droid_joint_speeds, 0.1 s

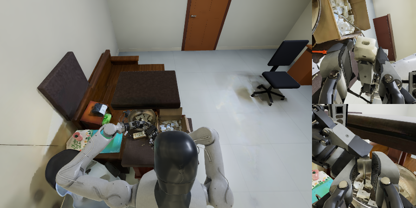R joints 32 -89 -43 -108 53 38 -71, 459 147 216, 73 63 28, 63 -77 9, 18. L joints -10 -13 1 -107 -64 -2 -37, 464 161 220, 42 -87 -27, -23 -39 89, 29. Camera -107 54 1078, 66 1 -75, -1 -100 -2

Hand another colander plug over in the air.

[0.00, 0.00, 0.00, 0.00, 0.01, -0.01, 0.00, 0.99, 0.00, 0.00, 0.00, 0.00, 0.00, 0.00, 0.00, 0.93]
